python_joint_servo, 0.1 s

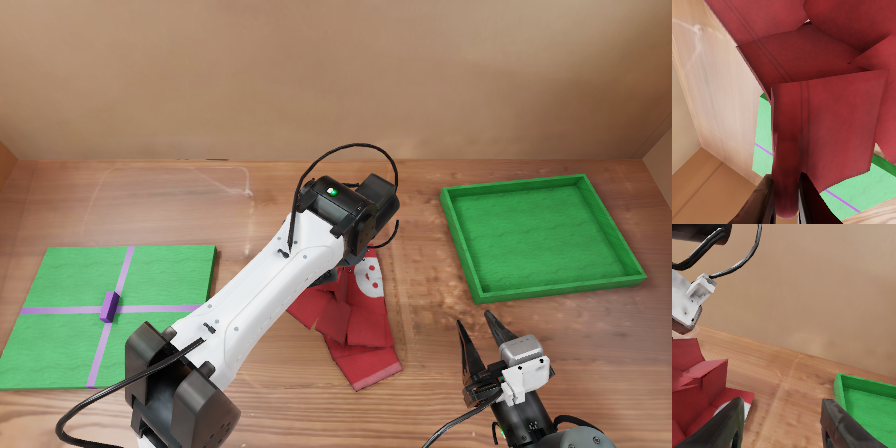R joints 15 15 14 1 -1 -9, 246 -184 254, 96 26 -1, 26 -95 15, 36. L joints -40 124 122 -89 -37 32, 386 79 202, 37 47 -80, -84 -20 -50, 11. Camera 62 5 783, 55 0 -83, -1 -100 0
right.servo_j([0.264, 0.261, 0.239, 0.019, -0.025, -0.151])
right.gripper.move(0.036)
left.servo_j([-0.691, 2.167, 2.130, -1.553, -0.652, 0.564])
left.gripper.move(0.011)

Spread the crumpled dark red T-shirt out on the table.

right.servo_j([0.389, 0.375, 0.353, 0.054, 0.134, -0.352])
left.servo_j([-0.709, 2.106, 2.266, -1.505, -0.851, 1.132])
left.gripper.move(0.000)
